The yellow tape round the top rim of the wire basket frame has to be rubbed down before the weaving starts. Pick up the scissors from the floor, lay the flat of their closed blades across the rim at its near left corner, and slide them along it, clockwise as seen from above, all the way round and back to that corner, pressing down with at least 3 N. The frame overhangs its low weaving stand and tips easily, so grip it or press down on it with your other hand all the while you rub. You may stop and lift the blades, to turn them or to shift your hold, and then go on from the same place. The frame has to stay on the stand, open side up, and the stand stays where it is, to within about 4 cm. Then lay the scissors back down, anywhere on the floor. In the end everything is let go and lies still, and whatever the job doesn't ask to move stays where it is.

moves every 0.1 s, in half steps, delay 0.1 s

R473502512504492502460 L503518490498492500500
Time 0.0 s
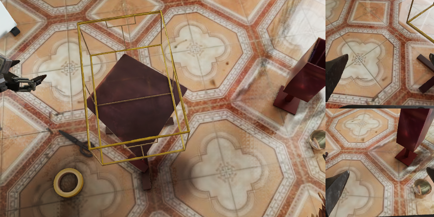C567 R621701309478559577596500528101e610656165 L403699370538557573588501453102e378668226

R446506527506484501460 L504536478496486502500
R436508530506482503460 L512546471494486503500
R436506530506482503478 L510540473494486503500e507506465
R435508532506482503489e523494528 L510540473496484502500e503502464
R436508530506482503500e523494530 L511544469494486503500
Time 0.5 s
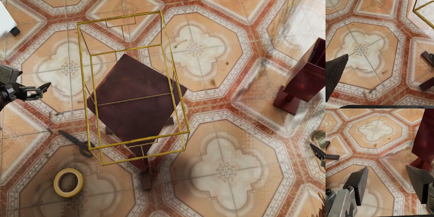C567 R608702315466554577592500540052e612658169 L403708366527560575594501465102e382672220

R438510529506482503500 L515546469494486501500
R436508530506482503500 L512542473494484501500
R438506529506482503500 L512542473494486501500e504500474
R436508530506482505500 L514542471494486501500e504498476
R437510532506482505500 L511546469494484503500
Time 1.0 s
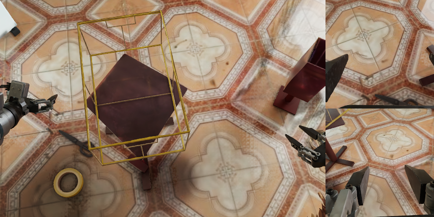C567 R590704324451547573583500556050e616659179 L404720358514564575598501481102e386675213

R438508529506484503500 L514544471494486501500
R438508531506484503500 L516544471494486499500e510506481
R435508532506482505500 L512544471494484501500
R438508531505482506500 L514546471494486501500
R438508531505482506500 L514544473494486501500e511506485
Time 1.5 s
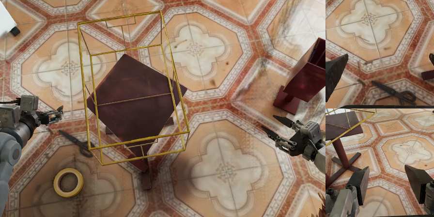C567 R575705331439541568574499567050e616665189 L406730352504568574600501494102e390677208

R437506532507482507500 L510544473494484501500e503500488
R438508529505484508500 L512542471494486501500
R440508531505484506500 L514544471494486499500
R437506534506482505500 L512544471494484499500e511506491
R438506531505482506500 L510544473496484498500e498498496
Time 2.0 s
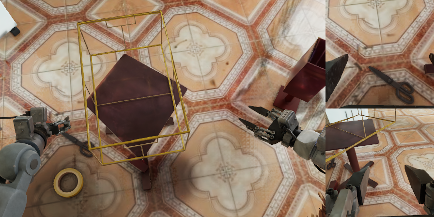C567 R559707338427534559563499578050e613672203 L408740346493571570600501509102e395681205

R440508531503482508500 L510544473494486501500
R439508533505482508500 L509550469492486499500
R440510531505484506500 L512544473494486497500e508506499
R440510531503484506500 L508542475496484498500e498500504
R440508531503484508500 L508542475496484500500
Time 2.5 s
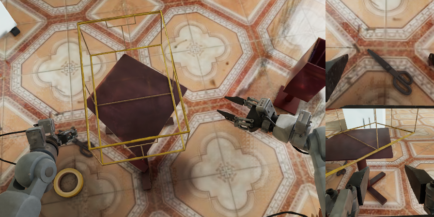C567 R541708346416527547548500587050e606679220 L409752338483574565597501524102e398682204

R444508531503484508500 L510542477494486499500
R468508519500490504500 L507526487496492498500e493498509
R475506516500494502500 L503518492498492498500e481490514
R473506514502492502500 L501518490498492500500
R467504515502490504500 L507522487498494500500
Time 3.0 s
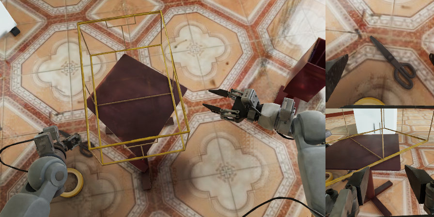C567 R531709351410522539539499592050e600681232 L411759334478577560594501533102e398683205

R477506512500494502500 L505516492498494500500
R483506510500496502500 L501512494e487494511
R485504507 L502510498500496498500e481490512
R487502507500496502500 L500510496
R486502505 L504510496498498500500
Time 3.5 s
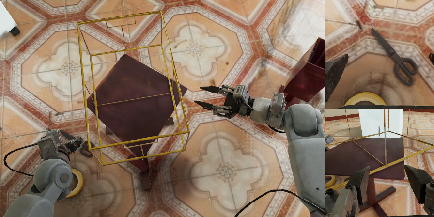C567 R527710353409520535536500593050e596681237 L411763332476578558593501537102e398683206

R487502507500496502500 L502508496498496500500
R488504505e502490520 L504506498
R494502505e507490513 L502504498e491494507
R500506500 Le487494507
R502502500
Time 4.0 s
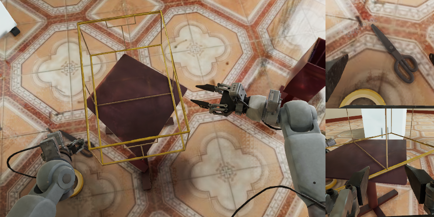C567 R524710355408519533534500594050e596681241 L412764331475578557592501539102e398683206

hold
hold
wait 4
R486504505 L493524517500490500460
R473508512 L485548533500482500460
R471506511 L486544529500486500460
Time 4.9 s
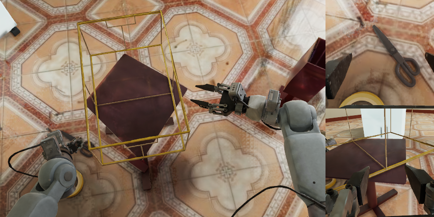C567 R522711356408519533534500594050e595681241 L411768334472578556590501544075e400685210

R471506509 L480546528500486500470
R469508511 L481554532500482500482
R471506509 L486546527498486500491
R473506510 L484546525498486500500
R469510513 L481554532500482500500
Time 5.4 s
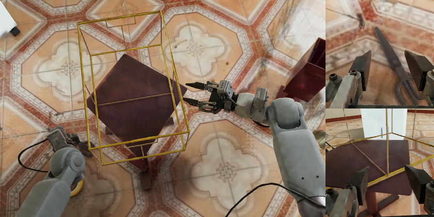C567 R516712358408519533534500594050e591682244 L407778341466578552584501554045e408691218

R471508509 L488546525500486500500
R476506506 L489542515498492502500
R481506508 L489542511498496502500
R477504508 L495542508498496500500
R480504506 L495534506
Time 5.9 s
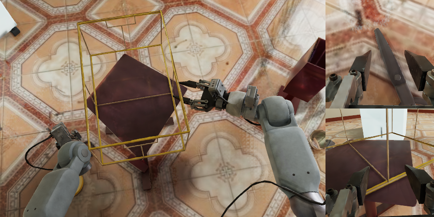C567 R509714360408519533534500594050e588683247 L404790346460578548578501562045e415694228

R486502505 L497526506
R486504505 L498516502
R484504505 L500510500
R482504506 L502506500
R484504505 L502506502
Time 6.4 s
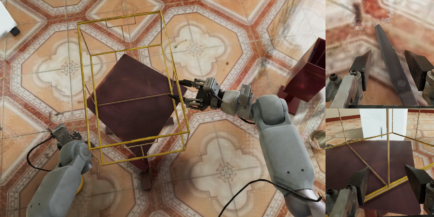C567 R506715361408519533534500594050e586683248 L403794347460578548578502563045e417695231

R484504505 L504506502
R484504505 L504506502
R490502503 L504506498
R496500500 L504506496
L504504496
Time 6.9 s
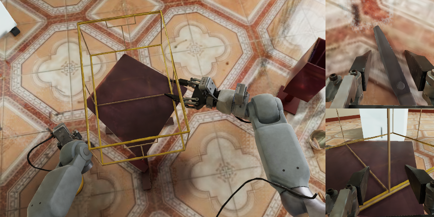C567 R504715362408519533534500594050e584683249 L403794348460578548578501563045e417695231

L504504496
L504504496
L504504496
L504504496
L504504496
L504504496
L502504496
L502504496
L502504496
L502504496
R500500500500498500460 L502502496500498498460
R500500500500498500460 L502500496500498498460
R500500500500500500460 L497500494500498500467
R500500500500500500478 L494500497500500502483
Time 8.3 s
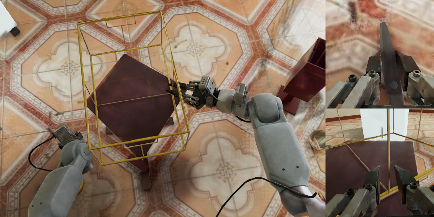C567 R504715362407519533533500594014e584683250 L404794347461578548578500563018e418695231

R500500498500500500493 L494500499500500502485
R500500498500500500495 L494500499500500502485
R500502498500500500495 L494500499500498500485
R500502498500500500495 L494500499
L494500499
L494500499
L494500499
L494500499
L494500499
L494500499
L494500499
L490470499500504502490
R502504500 L488440501500508502490
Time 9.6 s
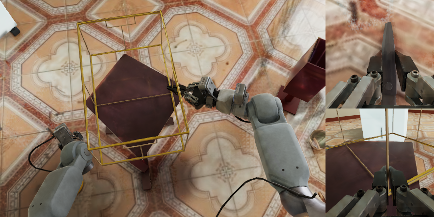C567 R503715362408519533534499594005e584683249 L404794347461578548578501562016e417695230

R502504500 L487416511502510502490
R500504500 L496434518504508500490
R500506500 L499436512506512499490
R500508500 L500430500504518502490
R500508500 L498414502504520504490
